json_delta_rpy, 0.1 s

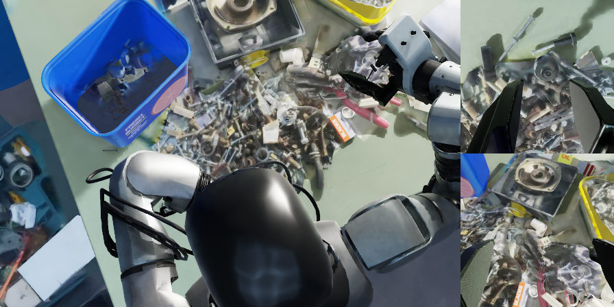R 241 -274 203, 74 33 -59, 37 -93 -5, 82. L 107 -51 45, 0 1 -100, 4 100 1, 37. Camera 38 43 1016, 18 -9 -98, -42 -91 0

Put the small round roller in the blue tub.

{"left": {"position": {"x": -0.7, "y": 1.0, "z": -8.3}, "grip": 0.47}}
